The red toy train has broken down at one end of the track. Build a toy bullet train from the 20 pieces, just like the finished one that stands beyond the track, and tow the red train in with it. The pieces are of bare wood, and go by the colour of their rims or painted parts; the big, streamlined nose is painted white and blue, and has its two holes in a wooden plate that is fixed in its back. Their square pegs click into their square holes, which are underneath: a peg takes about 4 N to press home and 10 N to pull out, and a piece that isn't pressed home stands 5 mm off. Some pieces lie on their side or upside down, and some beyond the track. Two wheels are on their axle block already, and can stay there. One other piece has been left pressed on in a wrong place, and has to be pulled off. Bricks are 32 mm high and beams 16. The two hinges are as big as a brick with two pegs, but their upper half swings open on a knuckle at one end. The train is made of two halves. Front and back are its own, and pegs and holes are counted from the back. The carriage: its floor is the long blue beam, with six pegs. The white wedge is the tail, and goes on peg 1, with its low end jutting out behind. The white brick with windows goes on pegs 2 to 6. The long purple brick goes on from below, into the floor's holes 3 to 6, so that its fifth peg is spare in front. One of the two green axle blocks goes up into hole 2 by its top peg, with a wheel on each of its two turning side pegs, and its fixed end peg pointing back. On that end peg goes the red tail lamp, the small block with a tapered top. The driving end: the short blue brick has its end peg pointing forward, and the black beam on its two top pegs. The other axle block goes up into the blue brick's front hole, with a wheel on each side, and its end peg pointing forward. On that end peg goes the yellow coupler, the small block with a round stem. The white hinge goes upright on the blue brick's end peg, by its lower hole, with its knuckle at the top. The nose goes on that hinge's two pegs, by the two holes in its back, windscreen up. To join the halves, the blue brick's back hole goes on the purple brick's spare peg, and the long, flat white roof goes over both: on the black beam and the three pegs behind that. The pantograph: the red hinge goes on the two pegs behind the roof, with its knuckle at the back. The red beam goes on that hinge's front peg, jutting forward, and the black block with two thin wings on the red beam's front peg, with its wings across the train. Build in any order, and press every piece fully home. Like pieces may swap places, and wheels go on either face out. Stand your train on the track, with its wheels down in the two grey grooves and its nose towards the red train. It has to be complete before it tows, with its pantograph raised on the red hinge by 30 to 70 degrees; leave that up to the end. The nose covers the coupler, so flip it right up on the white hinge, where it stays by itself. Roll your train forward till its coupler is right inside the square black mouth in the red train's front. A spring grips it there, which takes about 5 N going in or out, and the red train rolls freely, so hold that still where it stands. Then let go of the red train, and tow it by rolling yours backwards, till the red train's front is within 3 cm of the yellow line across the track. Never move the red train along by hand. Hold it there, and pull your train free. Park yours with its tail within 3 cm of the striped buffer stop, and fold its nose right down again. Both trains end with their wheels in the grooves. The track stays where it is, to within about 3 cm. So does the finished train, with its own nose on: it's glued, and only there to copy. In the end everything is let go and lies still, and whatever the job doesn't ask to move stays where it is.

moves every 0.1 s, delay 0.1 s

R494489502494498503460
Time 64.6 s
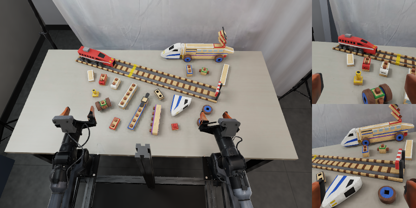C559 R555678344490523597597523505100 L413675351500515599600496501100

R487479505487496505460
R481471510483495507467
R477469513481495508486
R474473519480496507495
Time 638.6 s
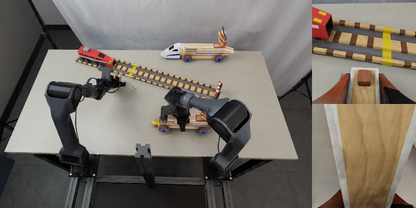C559 R529707348531595498506500600031 L440710419525557578597489478031

R506502502500497498490 L514495490487484483490
R506502502500497498490 L516496488487484483490
R506502502500497498490 L517496487487485483490
R506502502500497498490 L518497485486485483490
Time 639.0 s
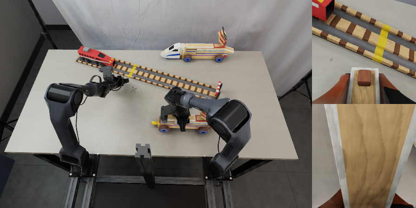C559 R529707348531595498506500600031 L445709415522565573596471497031

R506502502500497497490 L519497484486485483490
R506502502500497498490 L520498482486485483490
R506502502500497498490 L520498481486485483490
R506502502500497498490 L521499479485485484490
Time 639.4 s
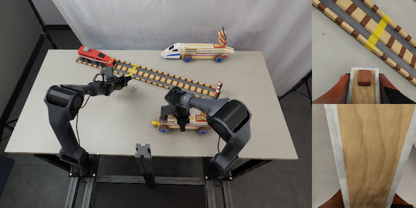C559 R529707348531595498506500600031 L450709410522572566588457518031

R506502502500497498490 L522499478484486484490
R506502502500497498490 L523499476484486485490
R506502502500497498490 L524500474483486485490
R506502502500497498490 L524500472483486486490
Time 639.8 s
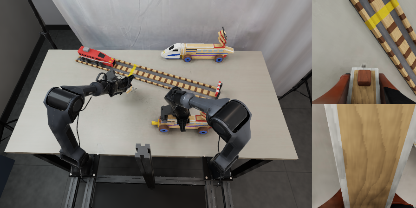C559 R529707348531595498506500600031 L456709404524580556576449540031

R506502502500497498490 L524501470482487487490
R506502502500497498490 L524501468482486487490
R506502502500497498490 L524500467481486488490
R506502502500497498490 L524500465480486489490
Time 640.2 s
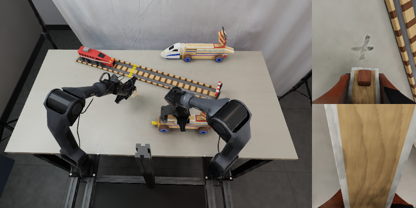C559 R529707348531595498506500600031 L463710395527586543563450560031

R506502502500497498490 L525500463480487489490
R506502502500497498490 L524500461479487490490
R506502502500497498490 L524499459479487490490
R506502502500497497490 L524498457478487491490
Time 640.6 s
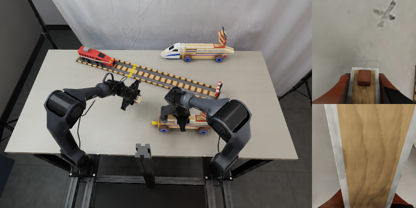C559 R529707348531595498506500600031 L469710384530591528548460578031

R506502502500497497490 L523497456478488492490
R506502502500497498490 L523496455478488494490
R506502502500498498490 L522495454477489494490
R506502502500497498490 L515495467484492496490
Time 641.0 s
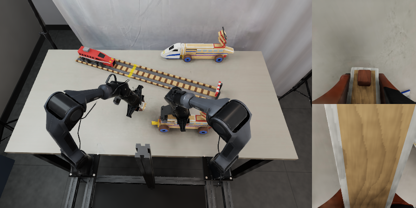C559 R529707348531595498506500600031 L476710371534593511535477591031

R506502502500497498490 L514495469485493497490
R506502502500497498490 L513494470486493497490
R506502502500497498490 L513494469485494498490
R506502502500497498490 L510495474488495498490
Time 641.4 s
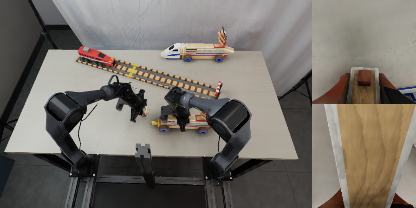C559 R529707348531595498506500600031 L479709362536593500526490596031

R506502502500497498490 L512496481491497499490
R506502502500497498490 L513496485494497499490
R506502502500497498490 L514496487495498499490
R506502502500497498490 L512498488495498499490
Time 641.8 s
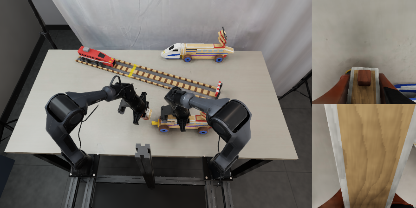C559 R529707348531595498506500600031 L483708358537593495523496597031

R506502502500497497490 L510499489494499499490
R506502502500497498490 L509501489494499500490
R506502502500497498490 L509502488494499500490
R506502502500497498490 L509502488494499500490
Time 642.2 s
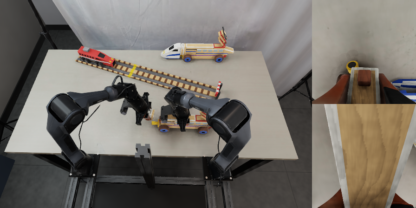C559 R529707348531595498506500600031 L485706357538592494522498598031

R506502502500497498490 L506502490495499500490
R506502502500497498490 L504502491496499501490
R506502502500497498490 L502502492496499501490
R506502502500497498490 L502502493497500501490
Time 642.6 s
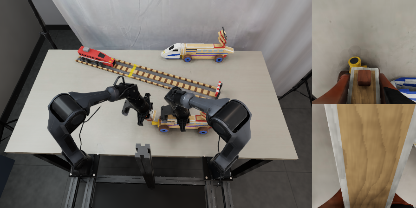C559 R529707348531595498506500600031 L487706355538592492521500598031

R506502502500497498490 L501503493497500501490
R506502502500497498490 L500503493497500501490
R506502502500497498490 L500503494
R506502502500497498490 L500502496
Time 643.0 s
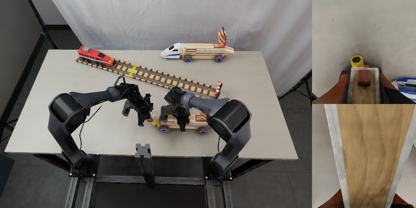C559 R529707348531595498506500600031 L488707354537592491521501598031

R506502502500497498490 L500501498
R506502502500497498490
R506502502500497498490
R506502502500497498490
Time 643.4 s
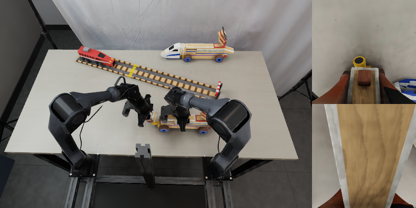C559 R529707348531595498506500600031 L488707354537592490521503598031

R506502502500497498490
R506502502500497498490 L503501499
R506502502500497498490 L507501498499500499490
R506502502500497498490 L509501499
R506502502500497498490 L510499501
R506502502500497498490 L509498502
R506502502500497498490 L507498502
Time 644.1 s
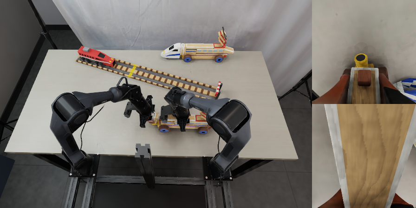C559 R529707348531595498506500600031 L490708353537592488521504598031

R506502502500497498490 L508499501
R506502502500497498490 L509499501
R506502502500497498490 L507499500
R506502502500497498490 L503498499
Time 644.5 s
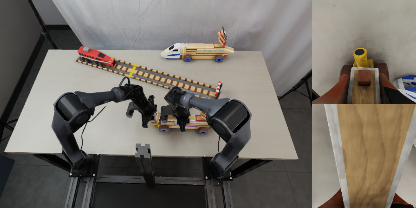C559 R529707348531595498506500600031 L492708353538592488520504598031

R506502502500497498490 L502498497
R506502502500497498490 L502499496
R506502502500497498490 L502499494
R505502502500497498490 L502498494
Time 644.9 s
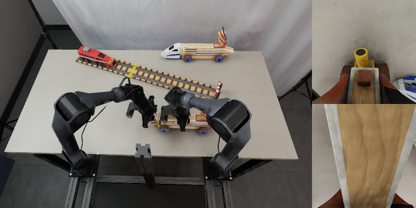C559 R529707348531595498506500600031 L492708352537592488520505598031

R505502502500497498490 L502500496
R505502502500497498490 L501502496
R505502502500497498490 L501504496
R505502502500497498490 L500506497
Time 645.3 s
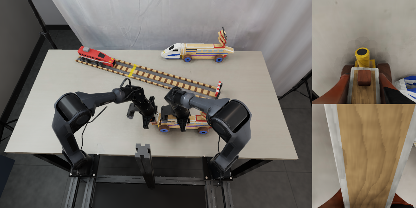C559 R529707348531595498506500600031 L493708352538592489519504598031

R505502502500497498490 L500506496
R505502502500497498490 L501506495
R505502502500498498490 L500506494
R505502502500498498490 L500506494
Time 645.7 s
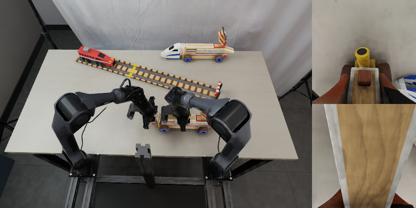C559 R529707348531595498506500600031 L493708352538592489519504598031

R505502502500498498490 L500506494
R505502502500497498490 L500506495
R505502502500497498490 L500506494
R505502503500498498490 L499505495
R505502503500498498490 L499505495
R504502502500497498490 L499505495
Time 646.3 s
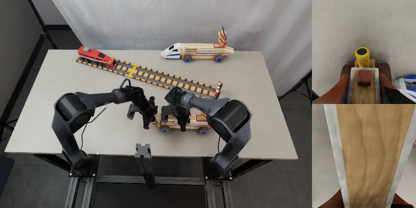C559 R530707348531595498506500600031 L493708352539592490518503598031

R504502502500497498490 L499505495
R504502502500497498490 L499505495
R505502503500498498490 L499505495
R505502503500498498490 L499505495
R505502502500498498490 L499505495
R504502502500497498490 L500503496499501500490
R504502502500497498490 L502502498499500499490
R504502502500498498490 L502503497499498496490
R505502503500498498490 L503503497499496494490
R505502503500498498490 L503503497499495493490
R504502503500498498490 L503502498499494493490
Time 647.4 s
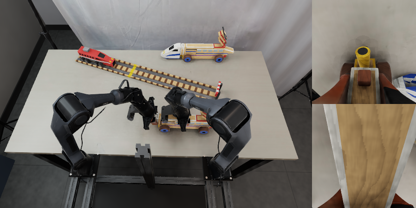C559 R530707348531595498506500600031 L494709351543590490515503599031

R504502503500497498490 L502502499499494494490
R504502503500497498490 L501501500500494494490
R503502503 L510500501500496494490
R503502503 L519499501500497495490
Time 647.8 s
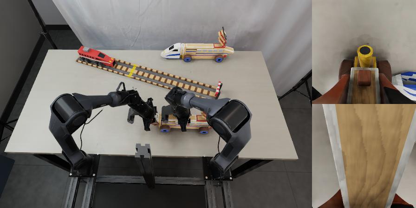C559 R530707348532595498506500600031 L495709351550586493508503600031

R503502503 L525499501500501495490
R502502503 L529499500500503494490
R498502503 L523499500500503495490
R493502504501497502490 L517499500500503497490
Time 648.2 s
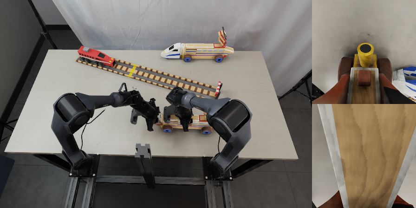C559 R534707348536593497507501600031 L499709351554584492508504600031

R488502505502497504490 L513499500
R486502505502496505490 L511499500
R486502505502496505490 L511499501
R486502505502496505490 L511499501
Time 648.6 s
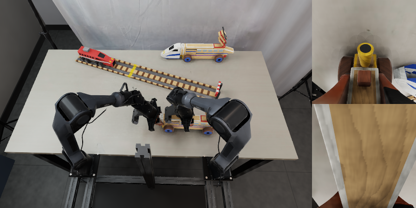C559 R535707347537593496507501600031 L500709351555583492509504600031

R486502505502496505490 L511499501
R486502505502496505490 L511499501
R486502505502496505490 L511499501
R486502505502496505490 L510499501
R486502505502496505490 L510499501
R485502505502496505490 L510499501
R486502505502496505490 L510499501
R486502505502496505490 L508500500
R485502505502496505490 L503500500500500499490
R486502505502496505490 L500500500
R485502505502496505490
R485502505502496505490
R486502505502496505490
R486502505502496505490
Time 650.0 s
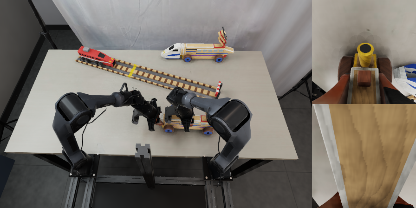C559 R535707347537593496507501600031 L500709351555583492509504600031

R486502505502496505490
R486502505502496505490
R486502505502496505490
R486502505502496505490
R486502505502496505490
R486502505502496505490
R486502505502496505490
R486502505502496505490
R486502505502496505490
R486502505502496505490
R486502505502496505490 L501499502500499500521
R486502505502496505490 L501498503500498499521
R487502505502496505490 L501499503500498499514
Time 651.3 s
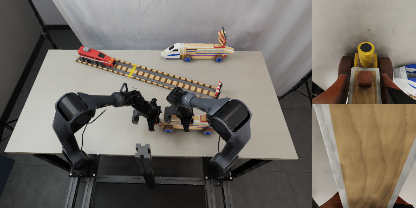C559 R534707347537593497507501600031 L500709350555583491509504599043

R491502505501496504490 L500498505
R492502506501496503490 L494489506
R492502506501496503490 L488481507
R493502505501496503490 L482472508
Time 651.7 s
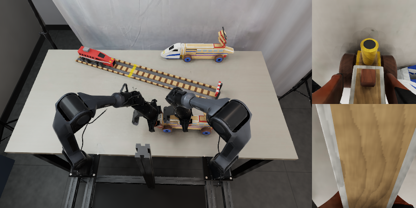C559 R533707347535594497507500600031 L500709349555583491508505599050

R494502505501496502490 L478465508
R494502505501496502490 L479468507
R494502505501496503490 L481472507
R494502505501496502490 L487481506
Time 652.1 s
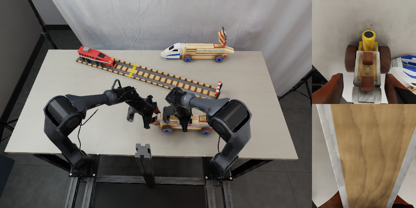C559 R533707347535594497507500600031 L495701350556583491509505599050

R494502505501496502490 L492487507
R494502505501496502490 L495490507
R494502505501496502490 L496491508
R494502505501496503490 L497491508
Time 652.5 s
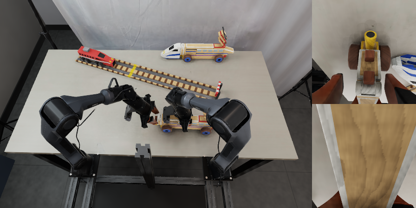C559 R533707347535594497507500600031 L493699350555583490509506599050

R494502505501496503490 L497492508
R494502505501496502490 L498493507
R494502505501496502490 L499495505
R494502505501496502490 L500497502
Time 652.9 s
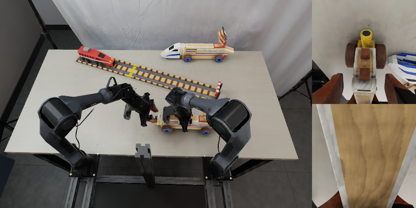C559 R533707347535594497507500600031 L493697351556583492508505600050

R494502505501496502490
R494502505501496502490
R494502505501496502490
R494502505501496502490
R494502505501496503518
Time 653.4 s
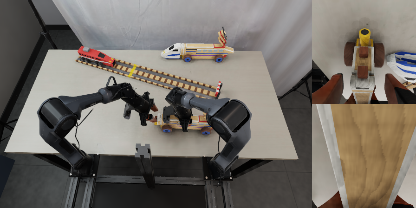C559 R533707347535594497507500600031 L493697352556583492508504600050

R494502505501496502518
R496500505501497502512
R503495503
R505494502
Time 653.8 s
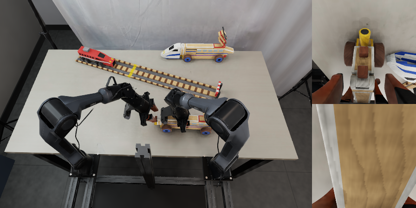C559 R529709348531595499503500600048 L493697352556583492508504600050

R505494502
R505494502
R504495502
R500497502501501505500
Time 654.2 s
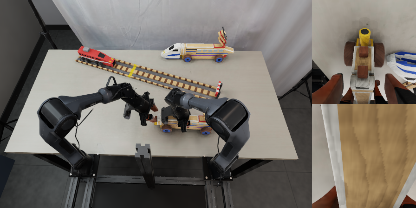C559 R530709348532595499503501600048 L493697352556583492508504600050

R497498501501501512500
R495499500500501517500
R493502497500501519500
R492502497500501519500
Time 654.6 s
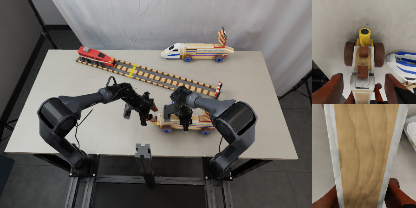C559 R530707349521598500504500600048 L493697352556583492508504600050

R492502497500501519500
R492502498500501519500
R491502499501501520500
R493502500501501514500
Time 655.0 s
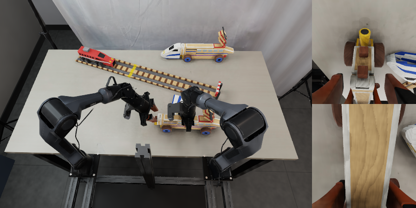C559 R529707348502600499506501600048 L493697352556583492508504600050

R494502500501500508500
R496502500501500504500
R497502500
R497502501
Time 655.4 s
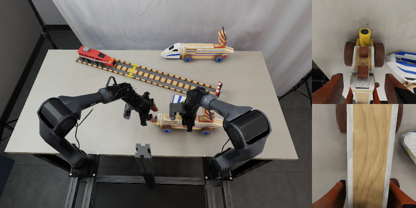C559 R528707348493600499505501600048 L493697352556583492508504600050

R498502501
R498501500
hold
hold
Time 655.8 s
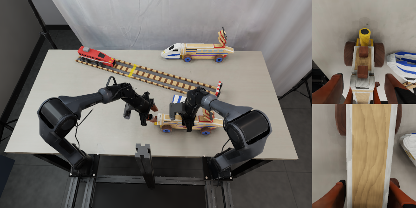C559 R528708348492600500506501600048 L493697352556583492508504600050

hold
hold
R500500500500500500469
R500500500500500500469
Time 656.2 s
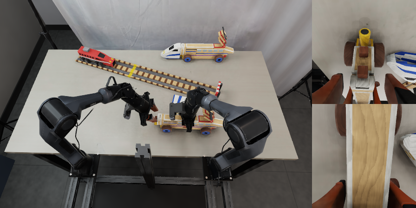C559 R528708348492600500506501600048 L493697352556583492508504600050

R500500500500500500483
R500500500500500500487
R500500500500500500487
R500500500500500500487
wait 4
R501490500
R501480500
R507463501505501500490
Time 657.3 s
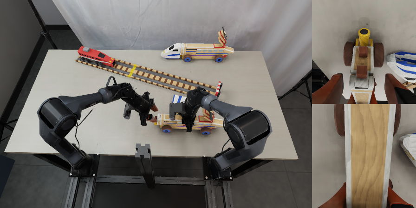C559 R528707347492600500506501600031 L493697352556583492508504600050

R512449503511501501490
R520441503518503502490
R527438501521504502490
R532442497522506501490
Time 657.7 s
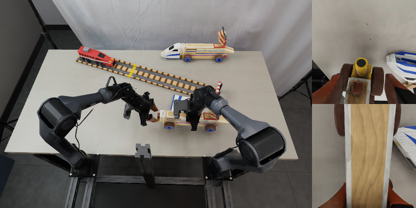C559 R532693346490599511507490599031 L493697352556583492508504600050

R534446493522507500490
R534459496520511501490
R534470500519514503490
R524493511510515505490
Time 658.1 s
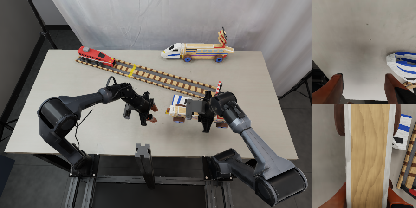C559 R542679343491594532515469594031 L493697352556583492508504600050

R514508519504513506490
R505513526501511506490
R500506523503507505490
R500504521503506505490
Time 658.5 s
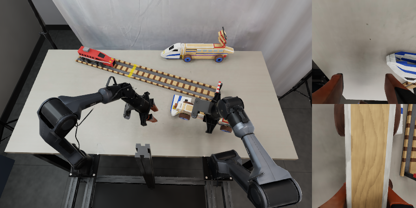C559 R548684345492594534531470590031 L493697352556583492508504600050

R501503519503505504490
R502503519502505504490
R501502518503505503490
R501500516503504503490
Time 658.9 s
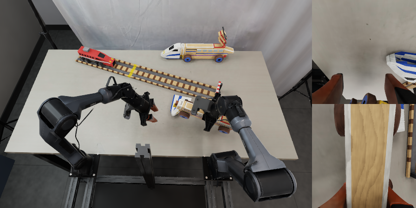C559 R549688347490594531537474589031 L493697352556583492508504600050

R501499515503504503490
R501499515503504502490
R501499515503503502490
R501499515503503502490
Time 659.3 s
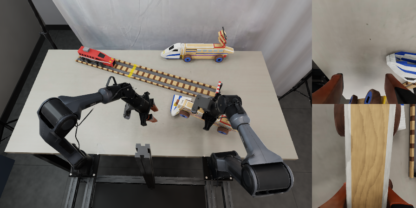C559 R549691349489595530541477588031 L493697352556583492508504600050

R501496514504503502490
R500494512505502501490
R500493511505501501490
R500492511504501501490
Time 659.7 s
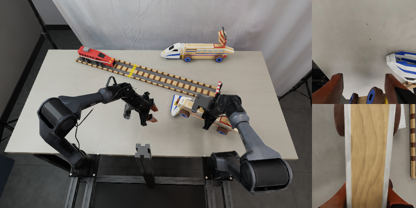C559 R549692350489595529543478587031 L493697352556583492508504600050

R499491511504500500490
R499491510504500500490
R499491510504500500490
R499493508504500500490
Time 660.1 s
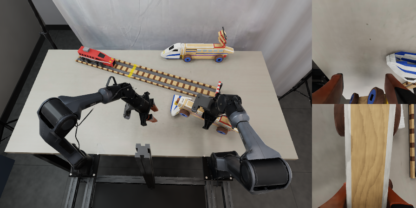C559 R549692350489595530543477587031 L493697352556583492508504600050

R500496505
R500498502
hold
hold
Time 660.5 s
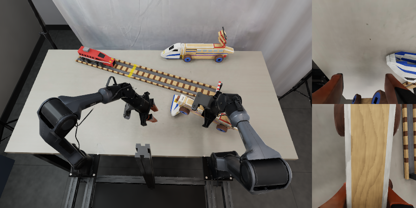C559 R549690352489594533544475586031 L493697352556583492508504600050

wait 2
R510490505504505500490 L501502503504506503540
R520480511508510501490 L503504505508511506540
R519480511508510501490 L502505504508510506534
R523477510509511501490 L502508502508512507515
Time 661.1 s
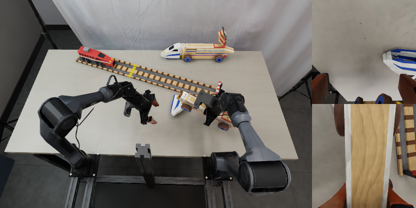C559 R552688354490593536547472584031 L493696353555584494511500599084

R527475509510512500490 L503510503509514508505
R523478507509511500490 L503509503507512507500
R524475506510511500490 L503509504508513507500
R528472505511512499490 L503510504509514508500
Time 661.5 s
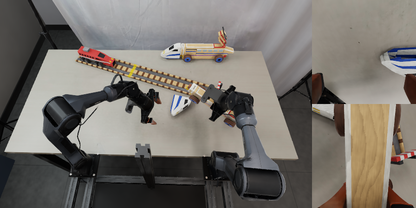C559 R560680357496588547558464573031 L494697356548588497525490596098

R525475504509511499490 L503509504508512507500
R525473502510511499490 L504509505509513507500
R528471500511512498490 L504509506510514508500
R524475499509511498490 L504508505508512507500
